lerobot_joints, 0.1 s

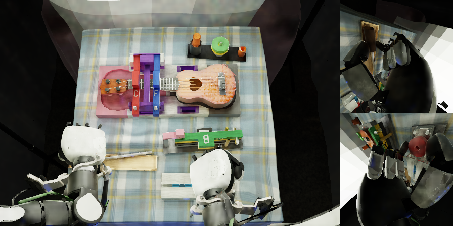R joints -42 -78 26 -101 -86 18, 287 -108 31, 1 0 -100, -98 -20 -1, 41, tips 41 108 71, 45 44 84, 26 79 3, 39 82 -12, 57 74 -22. L joints 47 -61 34 98 76 -43, 341 216 16, 0 -1 -100, 99 12 0, 17, tips 24 -93 79, 24 -53 84, 19 -76 14, 35 -76 4, 52 -75 -7. Camera 151 -9 869, 34 3 -94, 1 -100 -3
{"right_j1.pos": -42.3, "right_j2.pos": -78.2, "right_j3.pos": 25.8, "right_j4.pos": -101.0, "right_j5.pos": -85.8, "right_j6.pos": 17.6, "right_grip.pos": 44, "right_thumb_x.pos": 40.5, "right_thumb_y.pos": 107.6, "right_thumb_z.pos": 71.2, "right_index_x.pos": 44.7, "right_index_y.pos": 44.5, "right_index_z.pos": 83.7, "right_middle_x.pos": 25.8, "right_middle_y.pos": 79.3, "right_middle_z.pos": 3.4, "right_ring_x.pos": 39.1, "right_ring_y.pos": 81.9, "right_ring_z.pos": -12.1, "right_little_x.pos": 56.7, "right_little_y.pos": 73.7, "right_little_z.pos": -21.5, "left_j1.pos": 46.8, "left_j2.pos": -60.8, "left_j3.pos": 33.7, "left_j4.pos": 98.3, "left_j5.pos": 75.9, "left_j6.pos": -42.5, "left_grip.pos": 18, "left_thumb_x.pos": 24.2, "left_thumb_y.pos": -93.5, "left_thumb_z.pos": 78.7, "left_index_x.pos": 24.0, "left_index_y.pos": -53.0, "left_index_z.pos": 83.6, "left_middle_x.pos": 18.7, "left_middle_y.pos": -76.0, "left_middle_z.pos": 14.2, "left_ring_x.pos": 35.1, "left_ring_y.pos": -75.6, "left_ring_z.pos": 3.7, "left_little_x.pos": 51.8, "left_little_y.pos": -74.8, "left_little_z.pos": -7.0}

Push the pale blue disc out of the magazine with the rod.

{"right_j1.pos": -42.3, "right_j2.pos": -78.2, "right_j3.pos": 25.8, "right_j4.pos": -101.0, "right_j5.pos": -85.9, "right_j6.pos": 17.6, "right_grip.pos": 0, "right_thumb_x.pos": 40.5, "right_thumb_y.pos": 107.8, "right_thumb_z.pos": 71.3, "right_index_x.pos": 44.7, "right_index_y.pos": 44.5, "right_index_z.pos": 83.7, "right_middle_x.pos": 25.8, "right_middle_y.pos": 79.3, "right_middle_z.pos": 3.4, "right_ring_x.pos": 39.1, "right_ring_y.pos": 81.9, "right_ring_z.pos": -12.1, "right_little_x.pos": 56.7, "right_little_y.pos": 73.7, "right_little_z.pos": -21.6, "left_j1.pos": 46.4, "left_j2.pos": -60.7, "left_j3.pos": 33.6, "left_j4.pos": 98.4, "left_j5.pos": 75.6, "left_j6.pos": -42.1, "left_grip.pos": 0, "left_thumb_x.pos": 24.1, "left_thumb_y.pos": -93.9, "left_thumb_z.pos": 78.9, "left_index_x.pos": 24.0, "left_index_y.pos": -52.9, "left_index_z.pos": 83.6, "left_middle_x.pos": 18.7, "left_middle_y.pos": -76.0, "left_middle_z.pos": 14.2, "left_ring_x.pos": 35.1, "left_ring_y.pos": -75.6, "left_ring_z.pos": 3.6, "left_little_x.pos": 51.8, "left_little_y.pos": -74.8, "left_little_z.pos": -7.0}
